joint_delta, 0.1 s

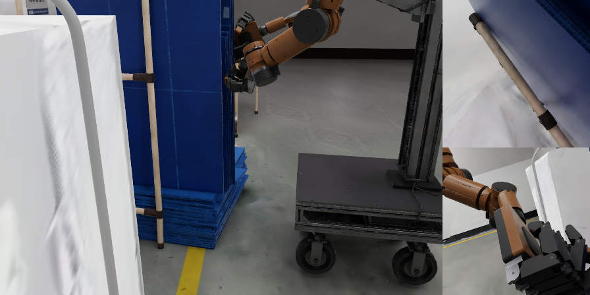R joints 122 -98 29 58 -43 -70 -8, 616 -78 962, 5 100 -8, -51 10 85, 141, tips -95 -49 166, -174 -199 126, -151 -223 122, -38 -91 43, -18 -109 36. L joints -104 -97 -96 46 -75 -54 40, 625 52 832, 100 -5 0, -5 -99 11, 0, tips -102 88 133, -84 93 129, -43 76 100, -37 91 43, -18 109 35. Torso joints 625. Base. Camera 315 1776 1162, 17 -92 -34, -98 -18 0

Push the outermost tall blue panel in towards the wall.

R503500500496502502500499t502500500i499499499m500500499r500500499 L498503501498498499500500t500500500i499501499m500500499l500500500 B500500500
